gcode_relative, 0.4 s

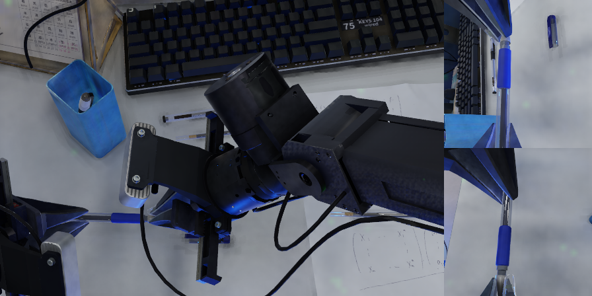R 288 99 102, 2 74 -67, 100 -3 0, 7. L 288 189 98, 57 -68 -47, -62 2 -78, 9. Camera -5 0 715, 52 5 -85, 1 -100 -6

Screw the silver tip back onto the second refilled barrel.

T1 G91 G1 X-0.6 Y4.2 Z0.0 A-0.2 B-7.5 C-0.3 S0.0
T2 G91 G1 X0.6 Y0.1 Z0.6 A0.1 B7.6 C0.0 S0.0
